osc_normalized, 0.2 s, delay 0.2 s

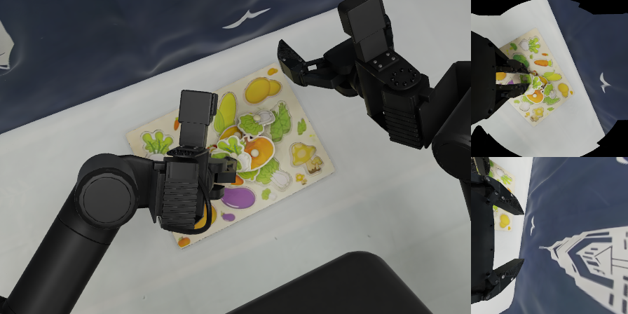R 473 -220 204, 79 12 -60, 15 -99 1, 108. L 358 -20 56, 26 -29 -92, -50 -86 13, 26. Camera 141 32 1088, 20 -8 -98, -36 -93 0

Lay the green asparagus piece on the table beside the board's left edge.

[0.000, 0.000, 0.000, 0.000, 0.000, 0.000, -1.00, 0.001, -0.003, 0.005, -0.004, -0.004, 0.002, 0.52]
